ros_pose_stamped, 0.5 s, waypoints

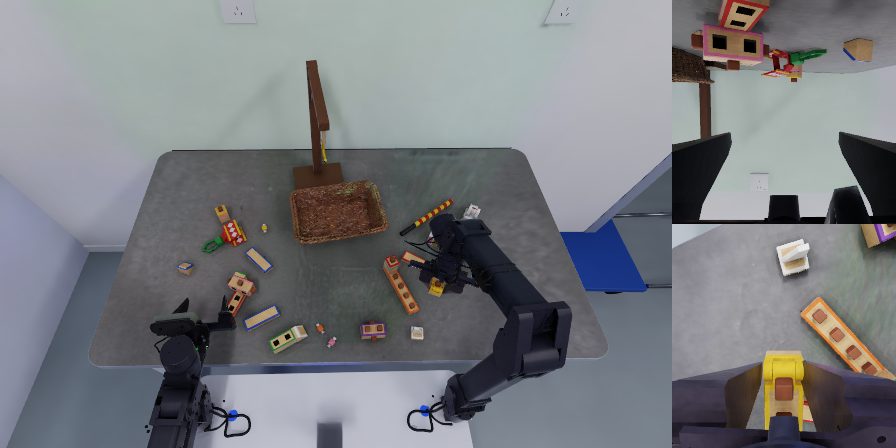R 270 -285 102, -5 0 -100, 39 92 -2, 31. L 242 301 122, 98 2 -22, -3 100 -3, 88. Camera -92 -8 955, 56 -2 -83, -3 -100 1
right_pose: {position: {x: 0.2700, y: -0.2853, z: 0.1023}, orientation: {x: -0.199, y: -0.980, z: 0.007, w: 0.026}}
right_gripper: {position: 0.0312}
left_pose: {position: {x: 0.2416, y: 0.3010, z: 0.1224}, orientation: {x: -0.023, y: 0.781, z: -0.003, w: 0.624}}
left_gripper: {position: 0.0878}

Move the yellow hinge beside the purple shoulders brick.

right_pose: {position: {x: 0.2787, y: -0.1907, z: 0.0978}, orientation: {x: 0.092, y: -0.996, z: 0.007, w: 0.019}}
right_gripper: {position: 0.0000}
left_pose: {position: {x: 0.2416, y: 0.3012, z: 0.1225}, orientation: {x: -0.023, y: 0.781, z: -0.003, w: 0.624}}
